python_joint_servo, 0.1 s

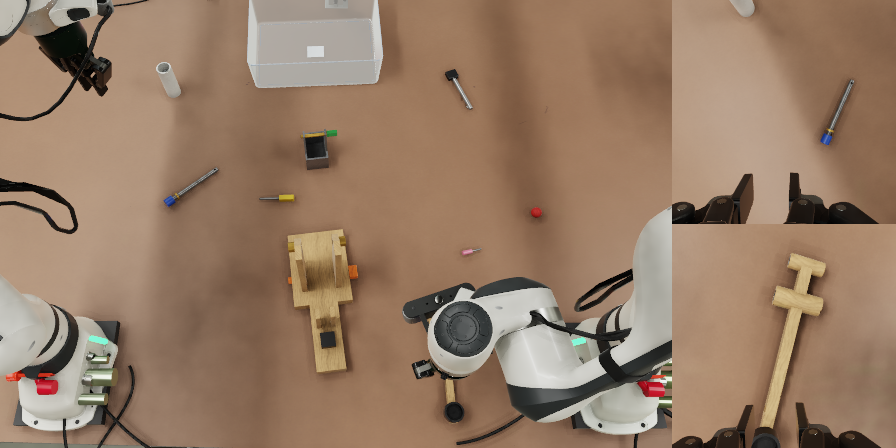R joints 98 -15 -1 -161 -6 137 86, -42 -211 128, 10 -13 -99, 30 -94 16, 34. L joints -41 -25 25 -136 12 114 5, 426 446 332, 0 -1 -100, -42 -91 1, 30. Camera -239 -15 1154, 42 1 -91, 0 -100 -1
right.servo_j([1.719, -0.262, -0.009, -2.814, -0.103, 2.398, 1.498])
right.gripper.move(0.034)
left.servo_j([-0.708, -0.442, 0.445, -2.368, 0.216, 1.992, 0.094])
left.gripper.move(0.030)

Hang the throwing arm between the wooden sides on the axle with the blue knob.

right.servo_j([1.683, -0.267, 0.088, -2.901, -0.206, 2.489, 1.777])
